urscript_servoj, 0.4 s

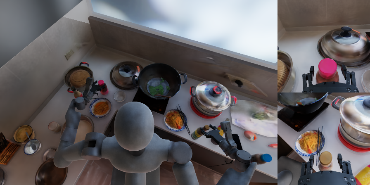R joints -77 19 91 -124 51 28 70, 180 -442 230, 77 31 -56, 37 -93 0, 60. L joints 7 51 -8 -108 -49 28 -11, 519 339 151, 91 -28 -31, -30 -96 0, 70. Camera -130 -17 1145, 51 3 -86, 7 -100 1
servoj([-1.3359, 0.3355, 1.5966, -2.1674, 0.8905, 0.4939, 1.2245]) # right
rq_move(36) # right
servoj([0.1264, 0.8874, -0.1423, -1.8877, -0.8579, 0.4972, -0.1935]) # left
rq_move(0) # left

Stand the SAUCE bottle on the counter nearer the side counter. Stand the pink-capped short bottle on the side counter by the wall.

servoj([-1.3305, 0.3451, 1.5828, -2.1694, 0.8868, 0.4949, 1.2159]) # right
rq_move(241) # right
servoj([0.0580, 0.8724, -0.0809, -1.8531, -0.8433, 0.4983, -0.1777]) # left
rq_move(143) # left
